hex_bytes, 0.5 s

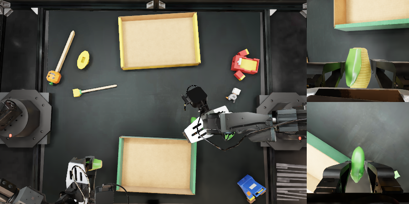R 149 760 -27, -15 99 -6, 86 16 49, 26. L -194 738 -147, 25 90 37, -3 39 -92, 39. Camera 847, 0 100 7, 100 0 0

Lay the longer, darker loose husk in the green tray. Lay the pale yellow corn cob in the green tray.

6055588309017C1389CC5800800800800800800961
